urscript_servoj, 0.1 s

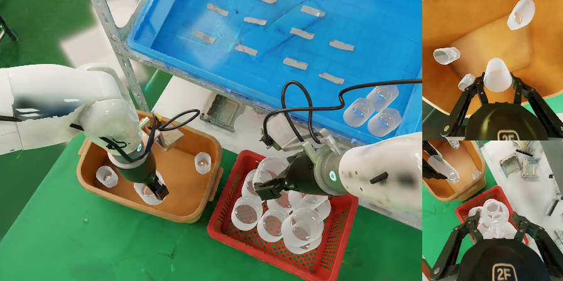R joints 138 -73 -119 67 -59 -55 70, 498 -52 171, 18 30 -94, 86 -51 0, 85. L joints -129 65 117 -74 78 70 -115, 403 206 74, 0 0 -100, -36 -93 0, 66. Camera 248 -7 886, 36 13 -92, 35 -94 0
servoj([2.4029, -1.2710, -2.0759, 1.1684, -1.0238, -0.9578, 1.2244]) # right
rq_move(26) # right
servoj([-2.2452, 1.1383, 2.0385, -1.2948, 1.3671, 1.2298, -2.0016]) # left
rq_move(78) # left

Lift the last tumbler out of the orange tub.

servoj([2.4019, -1.2710, -2.0752, 1.1658, -1.0227, -0.9592, 1.2224]) # right
rq_move(189) # left
